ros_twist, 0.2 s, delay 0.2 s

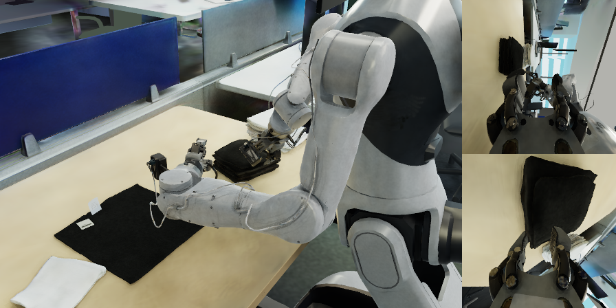R 371 -77 68, 48 -13 -87, 84 -23 50, 45. L 432 150 176, 42 -91 -6, 3 -5 100, 50. Camera -241 953 740, 51 -71 -48, -82 -58 -1

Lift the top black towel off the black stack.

right_twist: {linear: {x: 0.000, y: 0.000, z: 0.000}, angular: {x: 0.00, y: 0.00, z: 0.00}}
right_gripper: {position: 0.046}
left_twist: {linear: {x: 0.001, y: 0.002, z: 0.003}, angular: {x: 0.02, y: 0.00, z: -0.02}}
left_gripper: {position: 0.050}
